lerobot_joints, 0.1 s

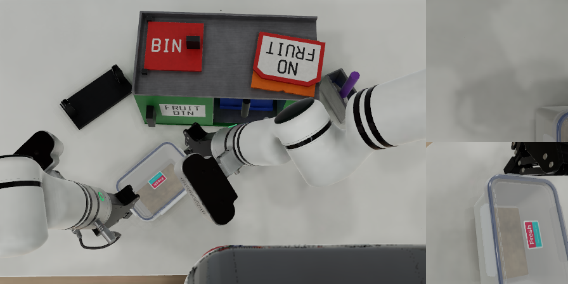R joints 89 103 -6 75 46 -17 -180, 333 78 63, 24 44 -87, 73 51 46, 0. L joints -36 -74 -24 -113 -46 56 58, 230 186 61, 13 -15 -98, 65 -74 20, 0. Camera 101 44 791, 32 -1 -95, -2 -100 0
{"right_j1.pos": 88.7, "right_j2.pos": 103.0, "right_j3.pos": -6.0, "right_j4.pos": 75.1, "right_j5.pos": 45.5, "right_j6.pos": -17.0, "right_j7.pos": -179.9, "right_grip.pos": 0, "left_j1.pos": -36.4, "left_j2.pos": -73.9, "left_j3.pos": -24.2, "left_j4.pos": -113.5, "left_j5.pos": -46.1, "left_j6.pos": 56.3, "left_j7.pos": 58.2, "left_grip.pos": 0}

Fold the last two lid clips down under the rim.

{"right_j1.pos": 88.7, "right_j2.pos": 103.7, "right_j3.pos": -5.1, "right_j4.pos": 75.6, "right_j5.pos": 45.0, "right_j6.pos": -18.0, "right_j7.pos": -179.5, "right_grip.pos": 0, "left_j1.pos": -37.6, "left_j2.pos": -74.8, "left_j3.pos": -24.7, "left_j4.pos": -112.4, "left_j5.pos": -46.8, "left_j6.pos": 56.2, "left_j7.pos": 58.4, "left_grip.pos": 0}
